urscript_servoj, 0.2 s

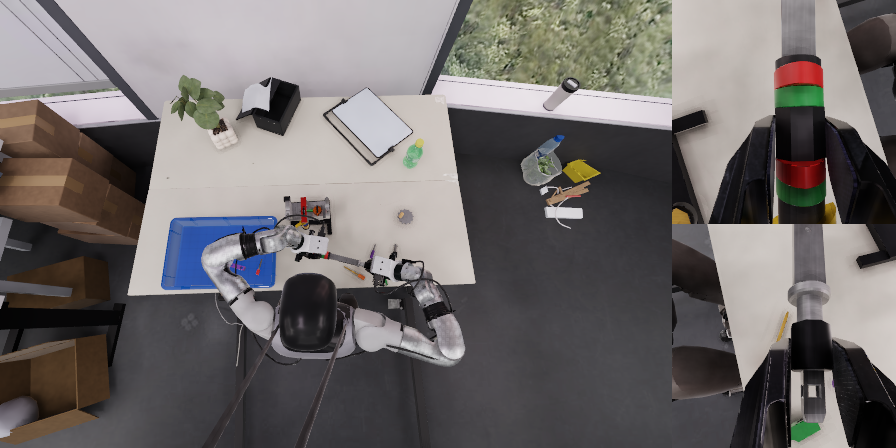R joints 50 -84 -43 -34 48 5 54, 174 -156 129, 24 69 -68, 97 -22 12, 21. L joints -97 60 -75 -27 -64 48 -41, 210 6 131, -10 -49 -86, -98 20 0, 25. Camera 19 -43 1053, 30 0 -95, 3 -100 1
servoj([0.8708, -1.4713, -0.7456, -0.6021, 0.8326, 0.0951, 0.9379]) # right
rq_move(192) # right
servoj([-1.6923, 1.0506, -1.3067, -0.4639, -1.1207, 0.8313, -0.7193]) # left
rq_move(179) # left

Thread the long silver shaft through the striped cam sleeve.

servoj([0.8635, -1.4979, -0.7414, -0.6340, 0.8545, 0.1251, 0.8913]) # right
rq_move(237) # right
rq_move(222) # left
